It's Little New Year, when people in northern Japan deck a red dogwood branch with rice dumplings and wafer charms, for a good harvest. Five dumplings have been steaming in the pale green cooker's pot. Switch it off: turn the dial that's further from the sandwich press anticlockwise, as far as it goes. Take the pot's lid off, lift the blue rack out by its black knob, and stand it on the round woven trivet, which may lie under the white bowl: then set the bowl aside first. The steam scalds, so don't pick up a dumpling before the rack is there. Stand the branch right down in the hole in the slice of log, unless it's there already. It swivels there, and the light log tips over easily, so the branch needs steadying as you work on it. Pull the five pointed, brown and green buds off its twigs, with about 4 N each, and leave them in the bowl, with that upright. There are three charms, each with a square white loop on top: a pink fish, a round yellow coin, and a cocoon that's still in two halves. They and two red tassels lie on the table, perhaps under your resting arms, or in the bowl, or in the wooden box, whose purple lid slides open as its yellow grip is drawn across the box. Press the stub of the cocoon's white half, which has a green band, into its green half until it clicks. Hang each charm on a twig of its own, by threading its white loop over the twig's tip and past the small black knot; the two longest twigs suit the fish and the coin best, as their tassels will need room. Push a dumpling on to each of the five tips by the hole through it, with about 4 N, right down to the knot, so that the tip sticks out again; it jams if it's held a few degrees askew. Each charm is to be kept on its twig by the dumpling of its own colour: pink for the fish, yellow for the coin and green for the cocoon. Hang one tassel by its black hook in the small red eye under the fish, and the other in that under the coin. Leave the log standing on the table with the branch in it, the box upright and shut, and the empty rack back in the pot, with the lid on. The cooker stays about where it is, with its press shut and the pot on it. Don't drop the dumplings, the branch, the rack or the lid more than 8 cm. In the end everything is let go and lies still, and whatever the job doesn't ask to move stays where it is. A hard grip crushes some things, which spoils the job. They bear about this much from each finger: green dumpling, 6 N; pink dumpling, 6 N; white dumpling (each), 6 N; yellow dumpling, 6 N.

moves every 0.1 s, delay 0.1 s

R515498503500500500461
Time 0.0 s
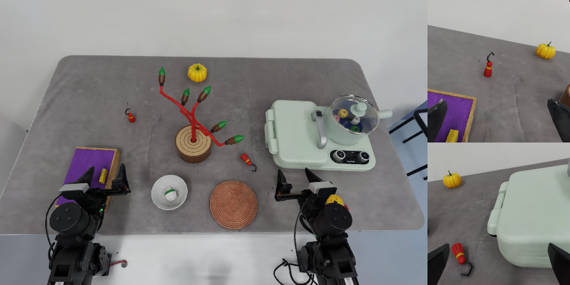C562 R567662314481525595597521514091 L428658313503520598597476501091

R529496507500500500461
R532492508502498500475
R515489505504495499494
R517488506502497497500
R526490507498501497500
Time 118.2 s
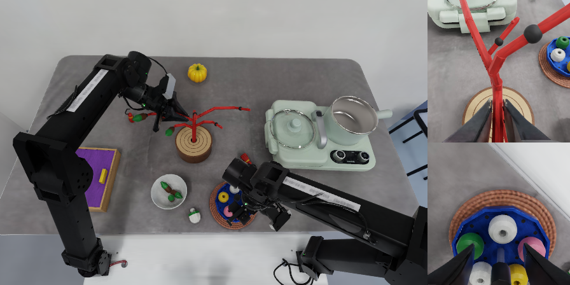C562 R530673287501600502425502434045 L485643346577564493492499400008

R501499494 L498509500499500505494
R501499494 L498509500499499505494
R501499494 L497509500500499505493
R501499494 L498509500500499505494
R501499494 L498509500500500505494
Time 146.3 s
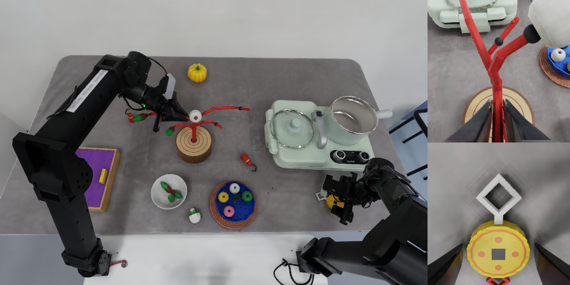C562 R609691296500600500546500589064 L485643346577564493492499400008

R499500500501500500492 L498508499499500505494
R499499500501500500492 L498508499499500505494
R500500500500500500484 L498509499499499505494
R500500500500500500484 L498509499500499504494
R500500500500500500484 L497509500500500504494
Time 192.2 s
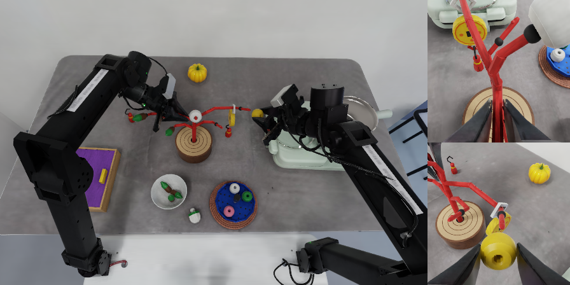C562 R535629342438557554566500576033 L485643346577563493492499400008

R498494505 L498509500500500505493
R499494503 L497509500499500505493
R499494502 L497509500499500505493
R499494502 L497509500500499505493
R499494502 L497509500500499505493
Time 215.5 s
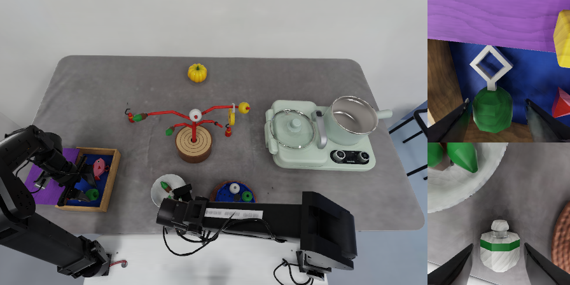C562 R492688283493598520593499537046 L407686300529592474503527596046

R500503500 L500500496
R500503500 L500500496
R500503500 L500500495
R500503500 L500500495
R500503500 L500500496
R500502500 L500500497
R500502500 L500499497
L500499497
L499500497
L499500497
L499499497
R500501500500500500460 L499499497498500501460
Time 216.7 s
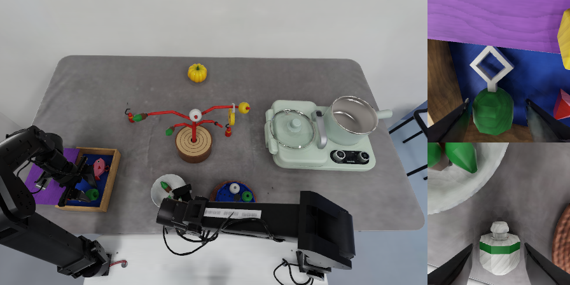C562 R492688284494598520593498537046 L407687300529592473503527596046

R500501500500500500460 L499499497498500501460
R500501499500500500467 L499499497498500501465
R501500499500500500468 L500499497498500501465
R501500499500500500468 L500499497498500501465
L500499498
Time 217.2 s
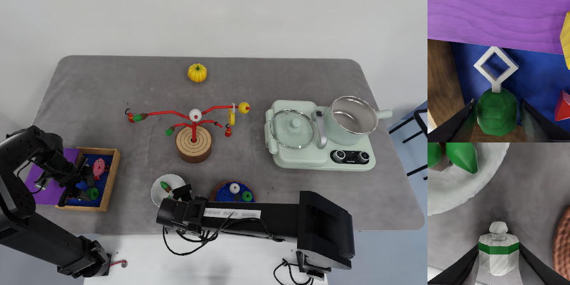C562 R492688284493598520593498537034 L407687300529592473502528596036

L500500498
L500500498
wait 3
R502489497 L501484498
R502478495 L502468498
R503474495499502503490 L513464500507501500490
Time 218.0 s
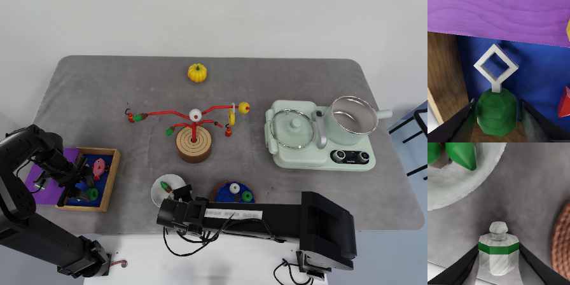C562 R493687283494598520593498538034 L407684299528592472502529596036

R504476495498503506490 L524469500513503499490
R504485496498503504490 L522481500511502497490
R504489496497504507490 L522484502513502496490
R505489496496506511490 L525483503517503497490
R503486497495507515490 L529480506522505496490
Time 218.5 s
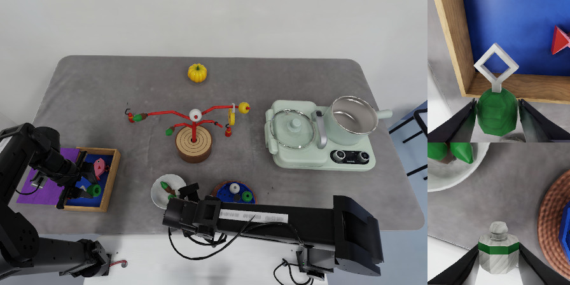C562 R496679281488598518594505534034 L416672299528595487507512599036

R501486498496507516490 L527482507522506495490
R501488497496507516490 L524483507521507494490
R500487498496506516490 L523483507522507494490
R499487499496506517490 L523483507522508494490
R499486500496506517490 L522483507522509493490
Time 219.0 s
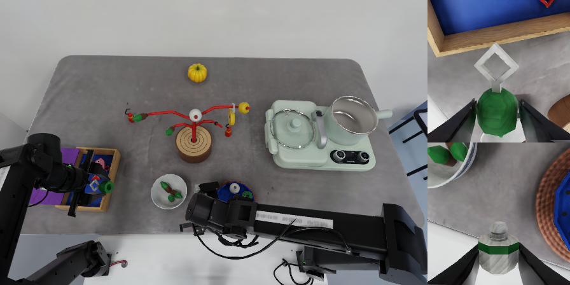C562 R499674279468594514593528523034 L428664300535593514515480597036

R499485501497505517490 L521484508522510493490
R499484502497505517490 L521484508522511493490
R499484502498504517490 L521484508522511493490
R499484503498504518490 L521484507522512493490
R498485503499503518490 L520484507522512493490
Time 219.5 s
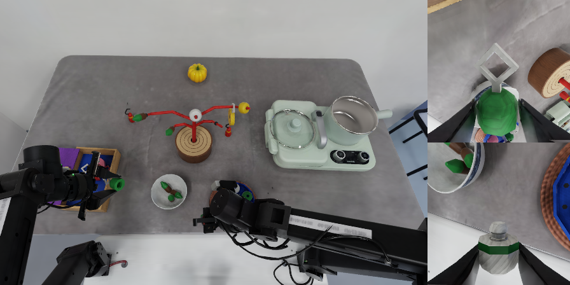C562 R502670279448584514585550514034 L437658301548581534523451584036

R497485503499503518490 L520484507522513492490
R496485503500503518490 L520484507522513492490
R497484504500503519490 L520483507522514492490
R497483505500502519490 L521483506522514492490
R497482505501501519490 L522482506522514492490
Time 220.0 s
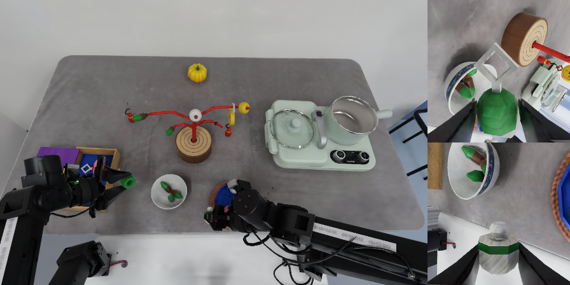C562 R504666280430570516571570508034 L446653302564563544528428563036

R496482504502500519490 L523482505522514492490
R497481504503500519490 L523481505522515492490
R498480505504500519490 L523481505522515492490
R498479505504500519490 L523481505522515492490
R498478505505499519490 L524481504521515492490
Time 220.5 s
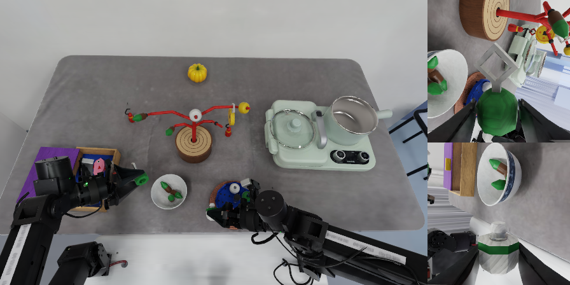C562 R505663282416550519552585508034 L456649303579543543529411536036

R499477506506498519490 L524481503521515491490
R500476506507498519490 L524481503521515491490
R500475506508497519490 L525481502521516492490
R501474506509497518490 L525481501521516492490
R502473505510497518490 L526481500521516492490
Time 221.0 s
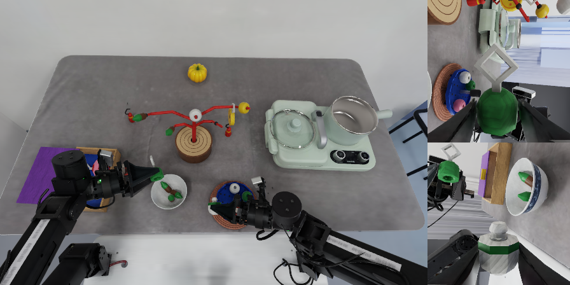C562 R506658285406527522530594514034 L468645304592524532522403508036

R502473505511496517490 L527480500521516491490
R503472505512495517490 L529479500521516491490
R502472505513495516490 L529480499521516492490
R500472504514495515490 L529480498522516492490
R493473504511496511490 L529481499518512494490
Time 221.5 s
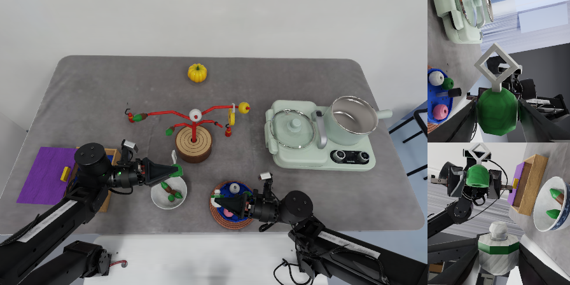C562 R507651288402504520509596526034 L481641305599508512510402482036

R489476504508497507490 L527483499513507495490
R488480504505498504490 L523486500509503497490
R493487502503499503490 L513489501507501497490
R493492501503500502490 L510491501506501498490
R492494501503499502490 L511492501505501498490
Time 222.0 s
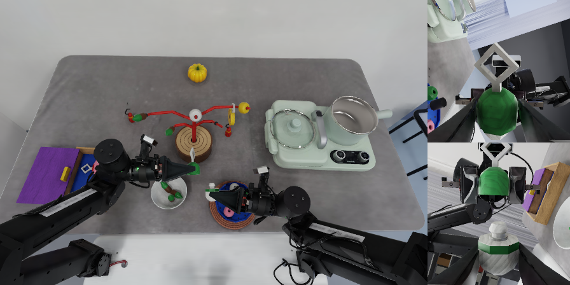C562 R503645290402497518502595532034 L492638304600504504505404472036

R492491502503499502490 L512492500505501498490
R493490501503499502490 L510492500505500498490
R493492500503500502490 L508492501506500498490
R494495500503500502490 L508492501506500498490
R494493500503500502490 L508492501505500498490
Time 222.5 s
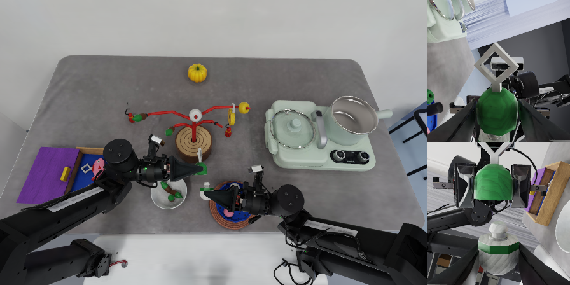C562 R499645291402497518503595531034 L497638304600504504505404472036

R494490501504499502490 L508491500506501498490
R496492500504499502490 L505491500506501498490
R498495499503499502490 L502491500505501498490
R499494499503499502490 L500492500505500498490
R500493499503499502490 L500493500505500498490
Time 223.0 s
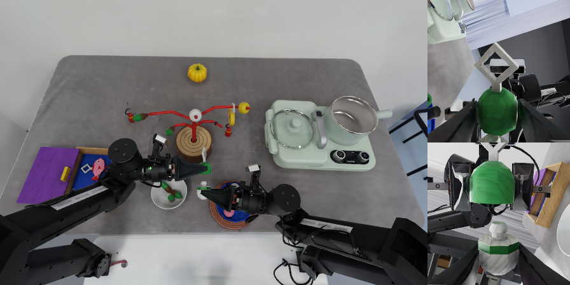C562 R498645292402497518502595532034 L499638305600504504505404472036

R500493499503499502490 L500493500505501498490
R500493499503499502490 L500493499505501498490
R500493499503500502490 L500492499505501498490
R500493499503500502490 L500492499505501498490
R500494499503499502490 L500492499505501498490
R500495499503499501490 L500492499505501498490
